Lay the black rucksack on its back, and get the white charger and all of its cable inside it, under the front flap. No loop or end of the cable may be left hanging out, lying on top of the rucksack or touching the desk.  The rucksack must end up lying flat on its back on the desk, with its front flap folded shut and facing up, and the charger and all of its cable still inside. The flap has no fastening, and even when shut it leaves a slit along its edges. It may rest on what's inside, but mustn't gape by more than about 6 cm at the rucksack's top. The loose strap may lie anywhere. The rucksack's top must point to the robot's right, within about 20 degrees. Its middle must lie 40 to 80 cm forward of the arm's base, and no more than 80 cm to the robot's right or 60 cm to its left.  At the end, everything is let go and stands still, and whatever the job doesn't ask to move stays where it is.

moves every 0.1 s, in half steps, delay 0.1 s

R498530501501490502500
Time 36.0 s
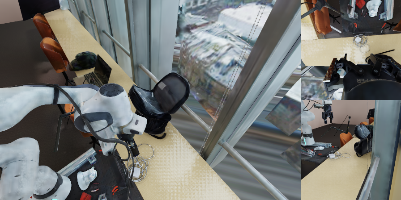C546 R477665333510599495452509587088e358575300

R498560504500478503500
R498574504500474503500
R501588504501468504500
R502592506502466503500
R504584505502466503500
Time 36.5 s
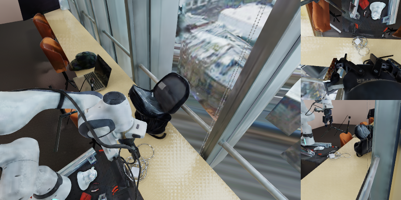C546 R476675333508600496441508581088e361575301

R503586508501466502500
R503588508501464502500
R501582509503466500500
R502586506502466503494
R502588506502464503494
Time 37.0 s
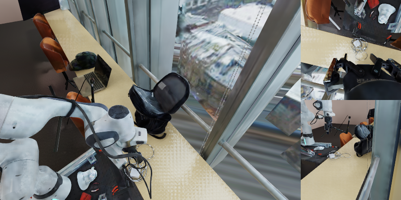C546 R475692334506600497426506567088e369574303

R503582508502468503495
R504586509502468503500
R504590512504466502500
R504584512504468502500
R503588510505468504500
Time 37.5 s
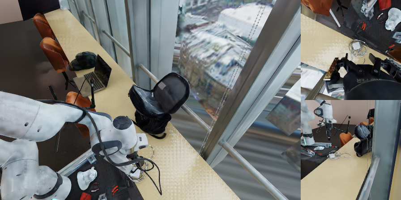C546 R474708334504600498413504550082e380575307

R504586509504468505500
R506580508502470503500
R507558507503478500500
R507550507503482500500
R509540509503484500500
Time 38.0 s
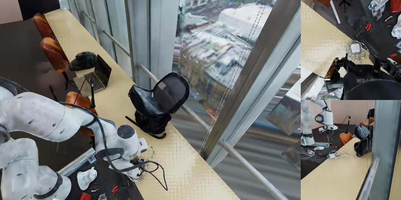C546 R473722335500600499406501533082e391577313

R510536507503484500500
R510532507503486498500
R513528508503488498500
R511524509503490498500
R511522509502490499500
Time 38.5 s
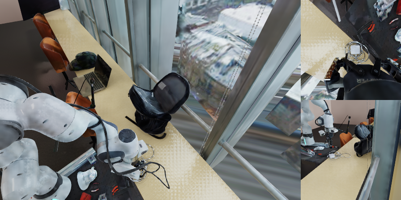C546 R473729335500600499403500525082e397578316

R511520512502492499500
R514520512502492499500
R514514512503494498500
R515510511
R514504509
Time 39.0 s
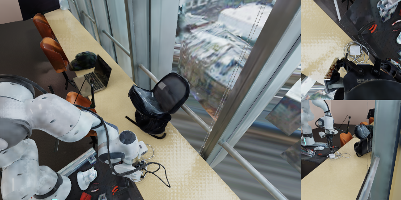C546 R472732335499600499402499521082e399580318

R514500509
R514498509
R514498509
R512500506
R508500504
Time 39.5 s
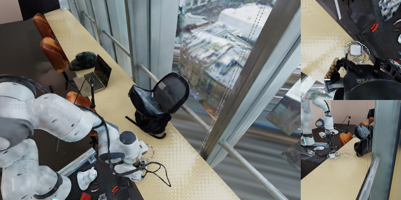C546 R473733336500600500402500520082e400580318

R504502502
hold
hold
hold
hold
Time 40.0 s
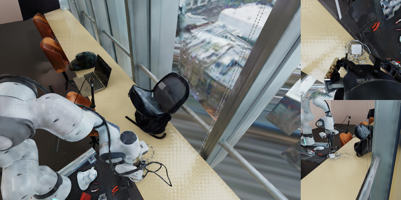C546 R474733336500600500402500520082e401581319

hold
R501524502
R502552503
R502576503
R504586502
R506570498
R509560496
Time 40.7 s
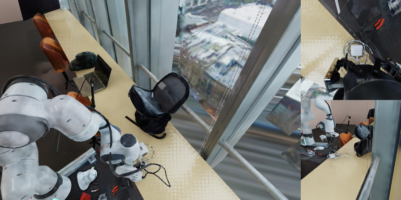C546 R474742337501600501402500520082e407584323

R509550496
R509542496
R508528497
R506524498
R506520498
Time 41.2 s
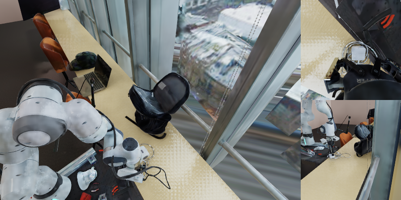C546 R474750337500600500402500520082e415590326

R503520498
R503522498
R503520498
R503518498
R505518496
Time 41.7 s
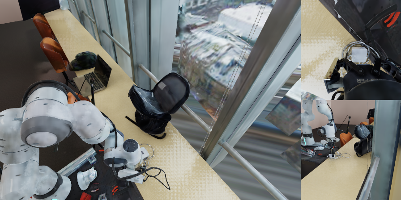C546 R475754337500600500402500520082e418592327

R505512496501500502460
R503508498501500502460
R503504498500500500460
R503500498500500500460
R503500498500500500460
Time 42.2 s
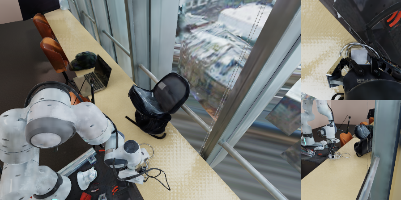C546 R475756337500600500402500520058e420593327

R500500497500500500460
R500500497500500500460
R500500497500500500460
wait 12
R500482497
R500462497
R500422497
